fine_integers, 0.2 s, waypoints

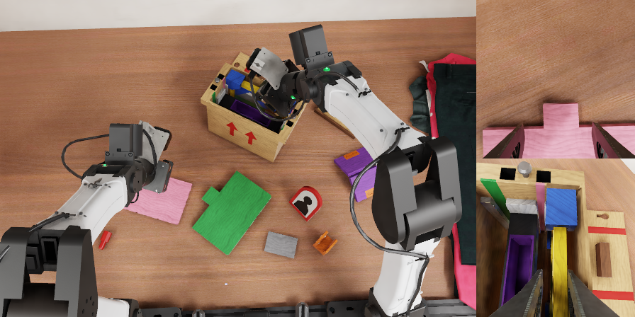R 471 -35 125, 35 54 -76, 86 -51 3, 20. L 335 207 38, 42 -13 -90, -33 -94 -2, 56. Camera 24 31 896, 36 -1 -93, -4 -100 0
47090,-3520,12499,-23288,-13328,-8734,2030,33467,20740,3834,29639,-5067,6815,5555

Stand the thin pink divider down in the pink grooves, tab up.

46776,-3611,12190,-23384,-13215,-8328,1925,33910,20379,1932,29746,-4975,6383,5592
